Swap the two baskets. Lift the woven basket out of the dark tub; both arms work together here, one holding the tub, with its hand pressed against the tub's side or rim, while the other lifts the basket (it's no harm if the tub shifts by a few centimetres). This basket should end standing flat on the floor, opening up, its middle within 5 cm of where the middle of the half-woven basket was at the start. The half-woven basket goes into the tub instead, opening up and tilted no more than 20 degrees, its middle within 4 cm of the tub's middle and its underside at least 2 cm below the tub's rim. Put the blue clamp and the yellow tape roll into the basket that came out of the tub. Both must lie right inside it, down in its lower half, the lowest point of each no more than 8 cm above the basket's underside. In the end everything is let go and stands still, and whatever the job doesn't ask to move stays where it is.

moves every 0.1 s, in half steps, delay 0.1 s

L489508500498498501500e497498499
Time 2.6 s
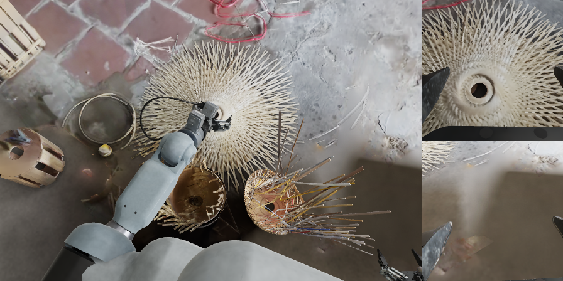C570 R638743250501558581600499500101e575666133 L507744367541559570586500450102e429699237

L461528497494492500500e486496492
L415556495487482500500e471490485
L369582491481472501500e458482479
L332598483477466502500e448476474
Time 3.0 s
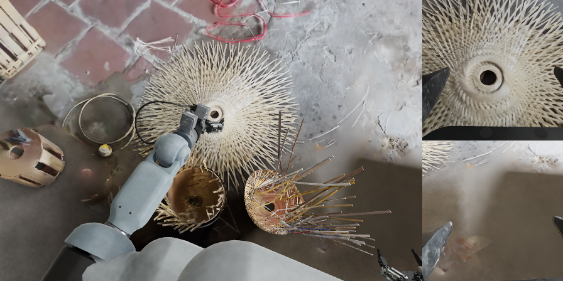C570 R638743250501558581600499500101e575666133 L497751366536562569590495457102e425697235

L300606474475460503500e442472470
L277606461474454505500e438466470
L261600448474450505500e436462470
L256586439475450507500e438458472
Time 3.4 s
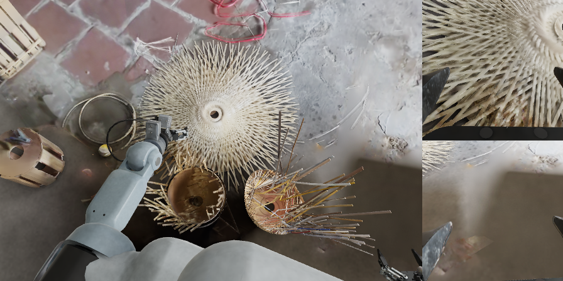C570 R638743250501558581600499500101e575666133 L453773359513576564599490491102e412690229

L257570432477450508500e442456475
L274550430480452510500e446458480
L299536429482458509500e453460483
L335522440486464507500e462466489
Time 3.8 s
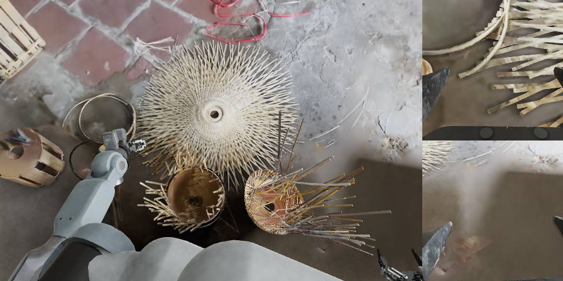C570 R638743250501558581600499500101e575666133 L414783347492584554597495522102e403683225

L374512453489472506500e471472491
L423504471495484504500e483484494
L465500487499494503500e492492496
L490500495
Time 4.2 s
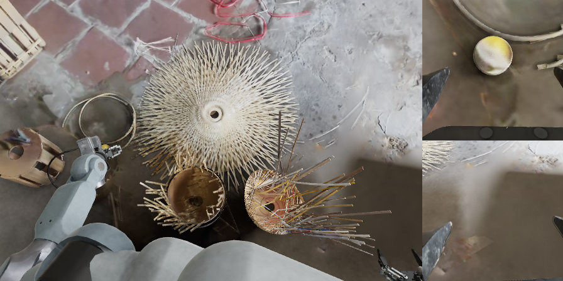C570 R638743250501558581600499500101e575666133 L393785339482586547593500537102e398679224

L496500501
hold
hold
hold
hold
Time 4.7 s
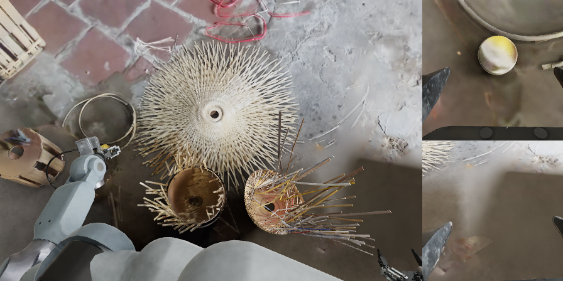C570 R638743250501558581600499500101e575666133 L392786339481586547593500538102e398679224

hold
L495516508500500500463
L489534517499500498463
L487538518500500500472
L488534513500498500490
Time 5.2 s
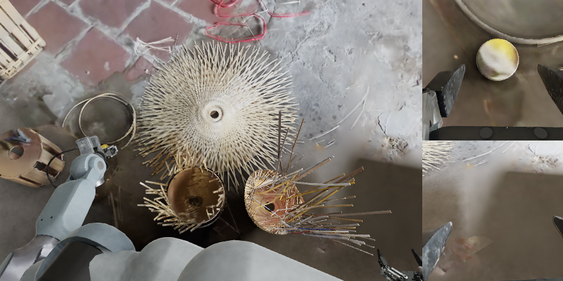C570 R638743250501558581600499500101e575666133 L390790342481586547592500538067e398680228

L493528511e495500527
L495522508e493496526
L498514505498502501460
L502510499498502501460
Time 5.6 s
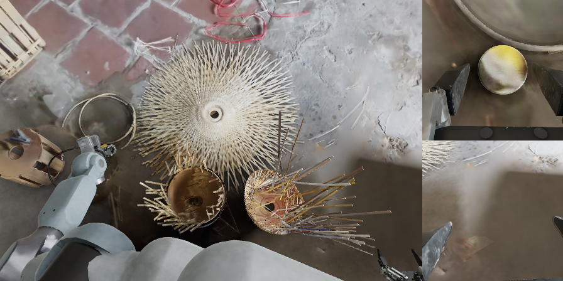C570 R638743250501558581600499500101e575666133 L389794344481587546592500539056e398680232

L501504502500500500460
L500502500500500500460
L505476492500500500460
L511450483500500500460
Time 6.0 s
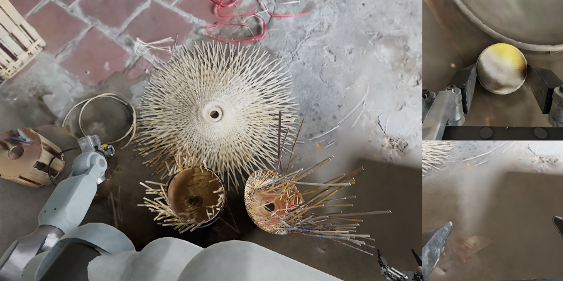C570 R638743250501558581600499500101e575666133 L389794343481587546592500539050e397680232

L525420480499504498490
L533404479499506496490e457446465
L547398483496510495490e449438478
L556402484492514495490
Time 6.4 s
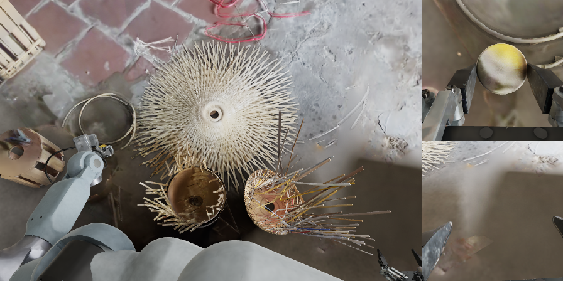C570 R638743250501558581600499500101e575666133 L395777338484588544593499536050e391672226

L565406486491514493490
L562404490493514494490e453436507
L564404489493514494490e447426518
L561406486492514495490
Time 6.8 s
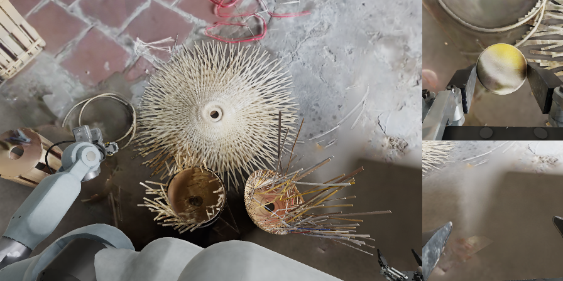C570 R638743250501558581600499500101e575666133 L405762335491592539595497530050e384662225

L564410483491514493490
L563408487493514494490e466436523
L554420491496512495490e461426534
L543434490495512498490
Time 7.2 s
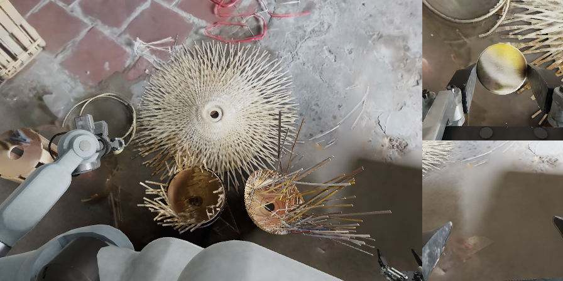C570 R638743250501558581600499500101e575666133 L419743332500594533598493521050e377651229

L523464492497506499490
L508484504e494484507
Le495486504
hold
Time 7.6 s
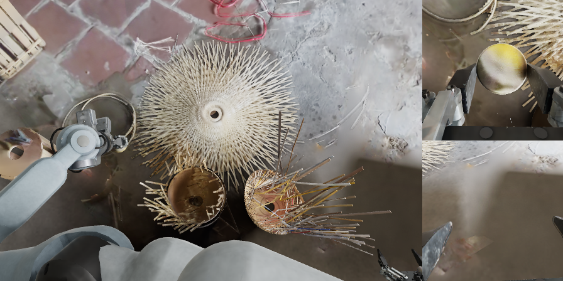C570 R638743250501558581600499500101e575666133 L422739331501595532598493518050e375646232

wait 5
L511504494499500498490e502504499
L537512480496500495490e505514502
L578524456493500492490e511530507
L617530435490500489490e519546510
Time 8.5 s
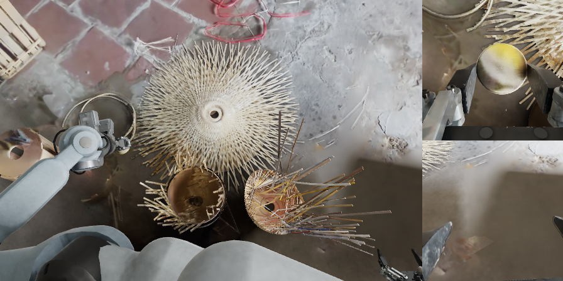C570 R638743250501558581600499500101e575666133 L428741327503595530598491519050e376648233

L648528415484502485490e523556515
L666518402481504484490e527562522
L670506394481506484490e531562527
L665492388481510484490e533560531
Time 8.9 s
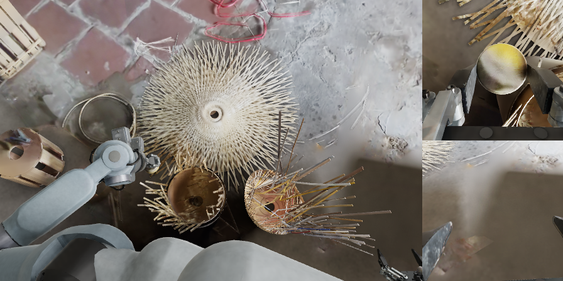C570 R638743250501558581600499500101e575666133 L453745311511598519597485521050e380657235

L646482388482512485490e533554532
L622476397483514489490e531546531
L589476418486512492490e526536529
L556482449492508495490e518522519
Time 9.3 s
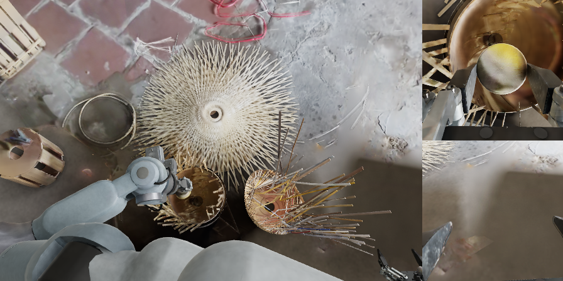C570 R638743250501558581600499500101e575666133 L479742291519598506597480516050e385667241

L524492478e508510510
L506498493
hold
hold
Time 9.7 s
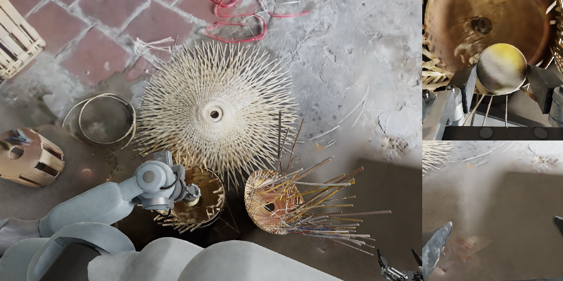C570 R638743250501558581600499500101e575666133 L483741286521598503597479515050e387669243

hold
L506522500
L511546500
L512560498e510510515
L512562498e508508521
L509564501
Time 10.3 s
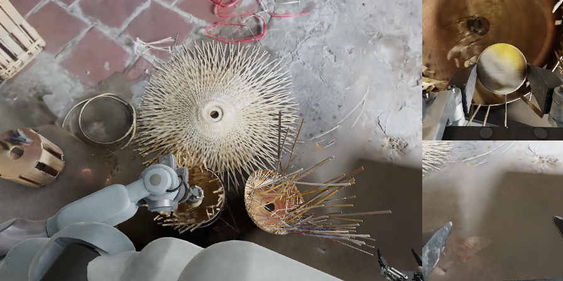C570 R638743250501558581600499500101e575666133 L486750286522598503597478514050e389672243

L511564500
L513564500
L511564500
L511564500e520520508
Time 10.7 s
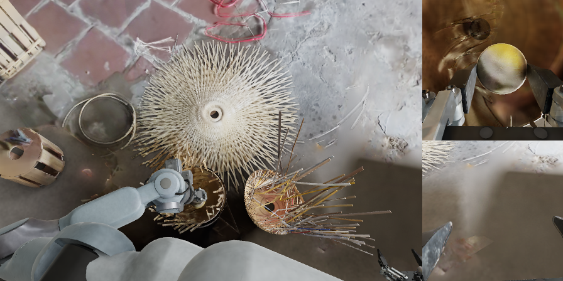C570 R638743250501558581600499500101e575666133 L489762287521598503597478514050e393675244

L511564500e520520508
L511564500
L513564500
L511564500
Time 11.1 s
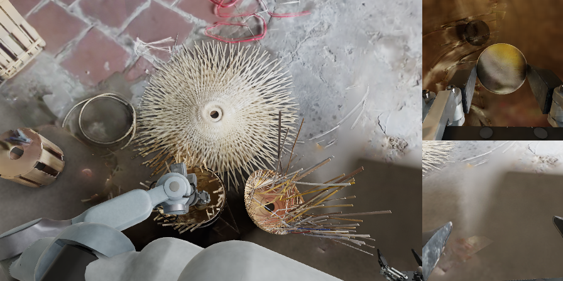C570 R638743250501558581600499500101e575666133 L491775287521598503597478515050e397680244

L511562500501502502490
L508552499
L508544497
L506534500
